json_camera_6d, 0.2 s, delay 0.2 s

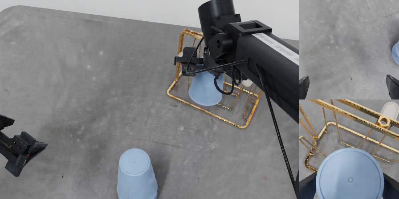R 142 -70 696, 6 7 100, 99 8 -7, 65. L -219 61 525, 38 12 92, 81 44 -39, 84. Camera 622, 0 -65 -76
{"right": {"position": [0.142, -0.070, 0.696], "rotation": [0.082, -0.995, 0.064, 0.995, 0.078, -0.070], "gripper": 0.065}, "left": {"position": [-0.219, 0.061, 0.525], "rotation": [0.452, -0.889, -0.072, 0.806, 0.442, -0.393], "gripper": 0.084}}

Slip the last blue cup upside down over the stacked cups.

{"right": {"position": [0.132, -0.121, 0.614], "rotation": [0.060, -0.997, 0.050, 0.997, 0.058, -0.052], "gripper": 0.048}, "left": {"position": [-0.219, 0.062, 0.524], "rotation": [0.452, -0.889, -0.072, 0.806, 0.442, -0.393], "gripper": 0.084}}
